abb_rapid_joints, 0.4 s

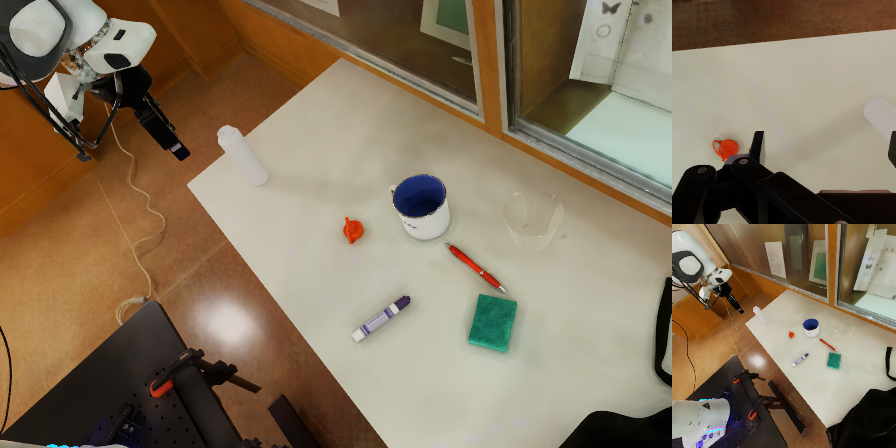R joints 4 4 27 -128 -3 130 42, 453 273 305, -2 -1 -100, 18 98 -1, 87. Camera 411 -416 730, 18 60 -78, 69 -64 -34
MoveAbsJ [3.7,4.3,27.4,-127.8,-2.8,130.2,41.9], vmax, fine, tool0;
g_MoveTo 87.5;

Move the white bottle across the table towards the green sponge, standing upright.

MoveAbsJ [13.0,30.6,24.8,-104.4,-16.6,130.8,55.2], vmax, fine, tool0;
